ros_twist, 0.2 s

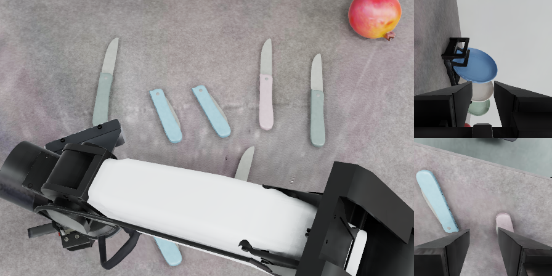R 193 93 37, 17 3 -98, -24 97 -1, 34. L 363 296 140, 93 -37 -2, 2 1 100, 26. Camera 2 -15 723, 41 -2 -91, -1 -100 2

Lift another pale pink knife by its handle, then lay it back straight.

right_twist: {linear: {x: -0.026, y: 0.040, z: -0.010}, angular: {x: 0.00, y: 0.02, z: 0.15}}
right_gripper: {position: 0.035}
left_twist: {linear: {x: 0.000, y: 0.000, z: 0.000}, angular: {x: 0.00, y: 0.00, z: 0.00}}
left_gripper: {position: 0.026}
